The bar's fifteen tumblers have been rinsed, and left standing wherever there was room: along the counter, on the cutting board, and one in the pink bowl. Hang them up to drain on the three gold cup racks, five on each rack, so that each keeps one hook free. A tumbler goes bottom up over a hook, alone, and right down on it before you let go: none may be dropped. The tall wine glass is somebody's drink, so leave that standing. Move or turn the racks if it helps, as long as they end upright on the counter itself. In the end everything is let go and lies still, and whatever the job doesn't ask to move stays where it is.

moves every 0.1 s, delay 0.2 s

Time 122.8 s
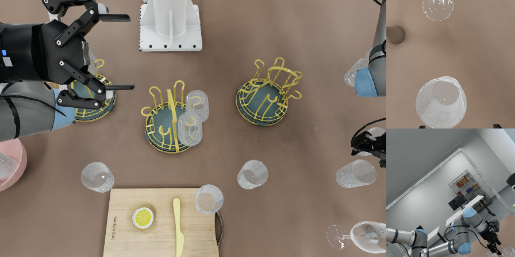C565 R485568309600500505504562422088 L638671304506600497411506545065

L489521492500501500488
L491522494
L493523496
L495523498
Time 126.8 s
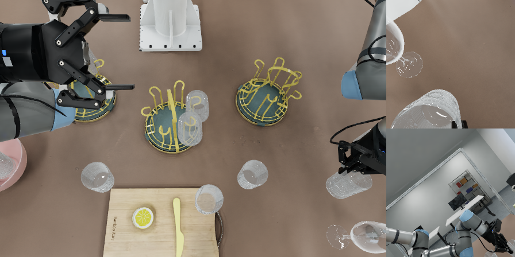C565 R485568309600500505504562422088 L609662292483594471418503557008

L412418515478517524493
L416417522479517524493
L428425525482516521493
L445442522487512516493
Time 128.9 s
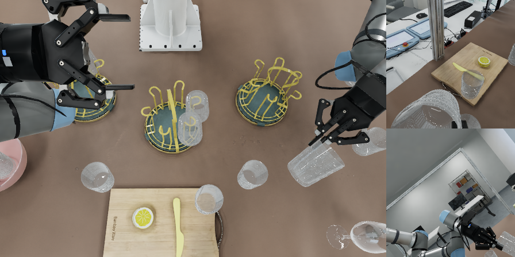C565 R485568309600500505504562422088 L574629298445570455434497575008

L422450497488513518493
L405437502485517523493
L394425510484521527493
L416439511487517522493
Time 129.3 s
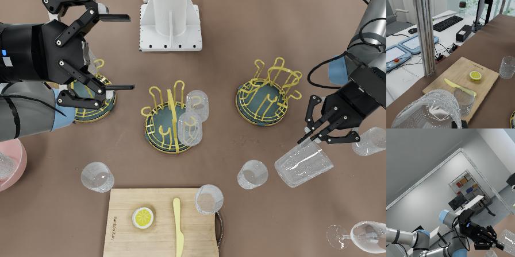C565 R485568309600500505504562422088 L557618297432558455443497582008

L414434519487519524493
L415430527488520526493
L412423536488523529493
L414419544488525530493
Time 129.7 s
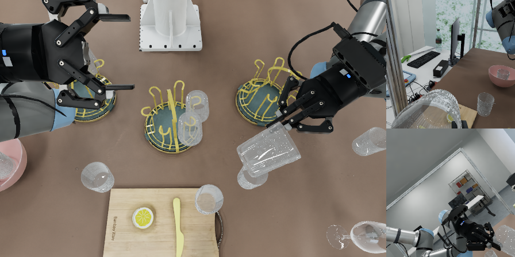C565 R485568309600500505504562422088 L538604300418540460455497589008

L423422548489525529493
L436430548490524526493
L450442543492520522493
L465457533494515516493
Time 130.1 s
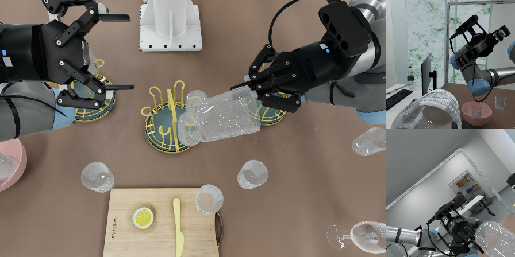C565 R485568309600500505504562422088 L515583311403512478477498597008

L479472522496510511493
L488484513498506506493
L494492507499503503493
L497496504
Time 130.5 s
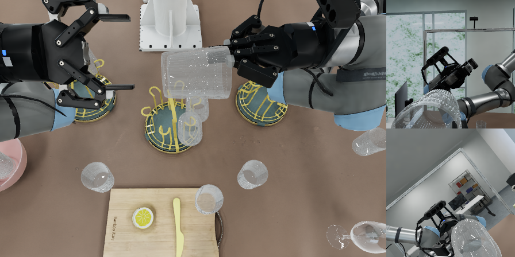C565 R485568309600500505504562422088 L509576317401502487487500599008

L499498502
hold
hold
hold
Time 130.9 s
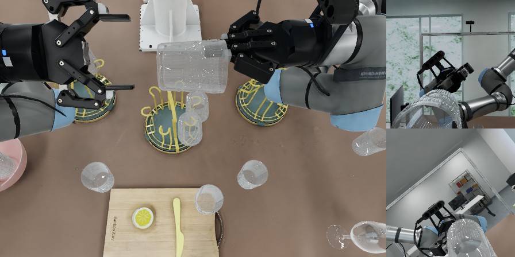C565 R485568309600500505504562422088 L508575318401500488488500599008

R505504500
R509508500
R513512500
R516514501
R518516501
R518516501
R520512501
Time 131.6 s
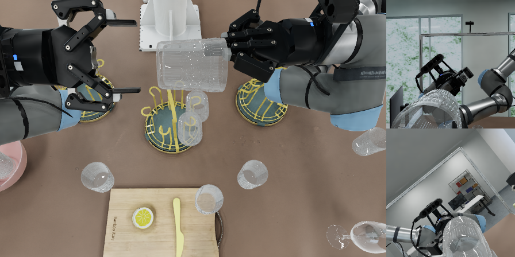C565 R489572309600500505504563422088 L508574318401500488488500599008

R521508501
R520505501
R519502500
R516501500500500500460
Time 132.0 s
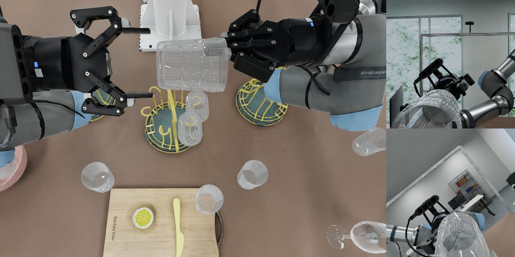C565 R493574309600500505504563422088 L508574318401500488488500599008

R513500500500500500460
R510500500500500500460
R507499500
R505499500500500500460
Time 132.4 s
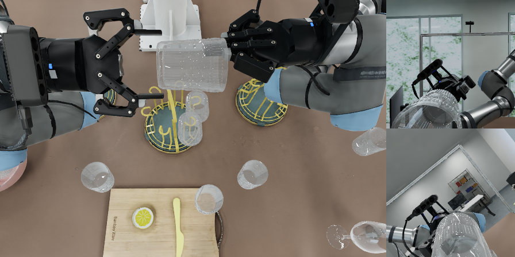C565 R497575309600500505504563422071 L508574318401500488488500599008

R504499501500500500460
R504498501500500500460 L500500500500500500536
R503497501500500500460 L500499500500500500536
R503497501 L500498500500500500536
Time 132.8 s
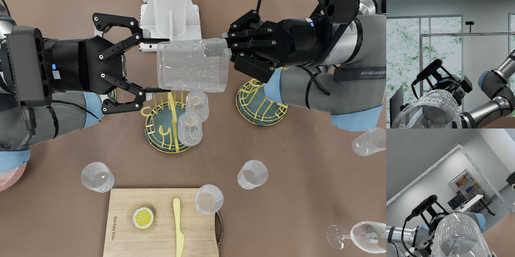C565 R497575309600500505504563422066 L508575318401500488488500599008

R503496501 L499497500500500500536
R495496500 L499497500500500500524
R489496500 L499497500500500500508
R484496499 L500497500
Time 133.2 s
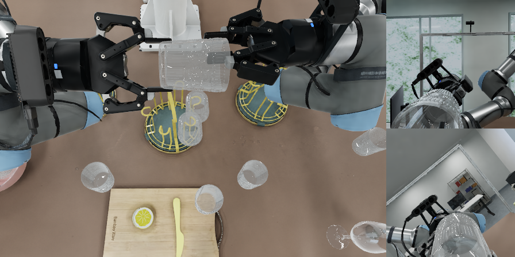C565 R498575309600500505504563422066 L508575318401500488488500599044

R479497498 L500496500
R478499498 L500497500
R479499498 L500497500
R482498498499503508490 L500496500498501500507
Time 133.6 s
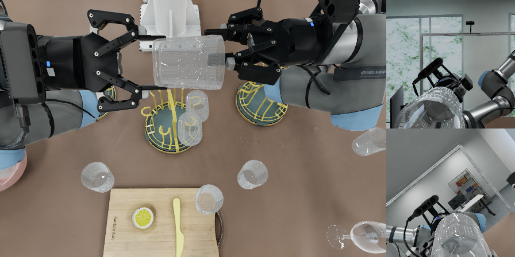C565 R494574309600500505504563422066 L508574318401500488488500599044

R484497498499507515490 L500496500497502500507
R486496497499510522490 L500495500496502500515
R487495498498512526490 L500495500495502500515
R487494498499513529490 L501495500495502500516
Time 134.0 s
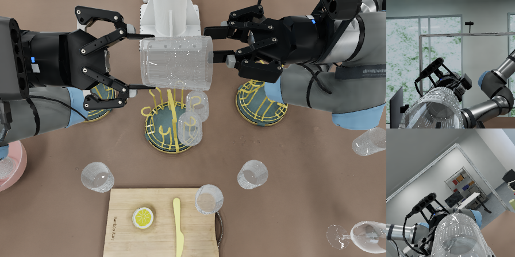C565 R491573309600507502497562422066 L508573318401500489489501599050

R487494498499513530490 L501494500494502500515
R486494499499514530490 L501494500494503500515
R486494499499514531490 L500494500494503499514
R485494499499514531490 L500494500494503499515
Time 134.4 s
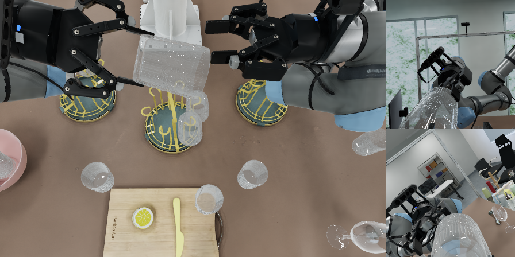C565 R489572308595531491474558423066 L508571318400500491491506599065

R485495499499514531490 L500495500494502499515
R485495499499513531490 L500495500494502499515
R484495500499513531490 L501495500494502500515
R487496500499510523490 L501496500496502500508
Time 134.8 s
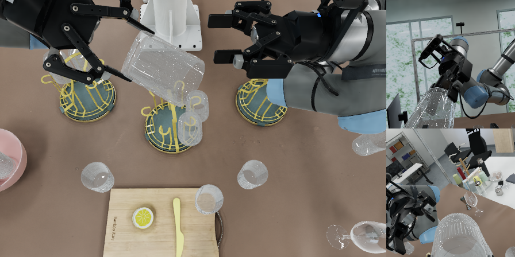C565 R486570308580557479448545427066 L508569318400500493493511599080

R491496501499507516490 L501498499497501500507
R493497501499504509490
R496498500499502505490
R498498500
